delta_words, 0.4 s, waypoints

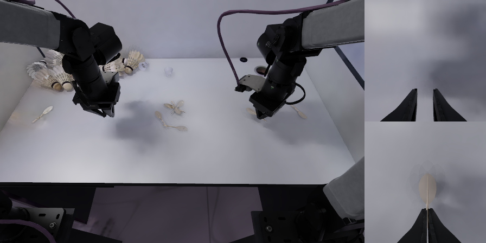R 218 447 331, 0 100 0, 73 0 68, 1. L -213 441 336, 0 100 0, 100 0 -2, 18. Camera 495, -1 82 57, 100 1 0

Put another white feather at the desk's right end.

R right 99 down 7 near 10 cw 8 close 1 L right 88 down 3 away 4 tipnear 1 ccw 19 open 1
